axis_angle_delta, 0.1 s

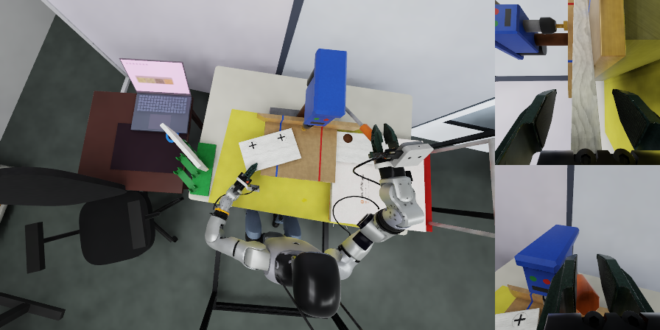R 430 -133 455, 98 20 -5, 21 -97 9, 21. L 338 172 101, 85 -53 -1, 0 1 -100, 59. Camera 234 196 884, 13 2 -99, 12 -99 0

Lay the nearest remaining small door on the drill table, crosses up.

right rotation: -0.67 -0.16 0.72 0.1; gripper: 2.0
left position: -0.2 0.1 0.2; rotation: -0.79 -0.07 0.62 0.5; gripper: 6.0
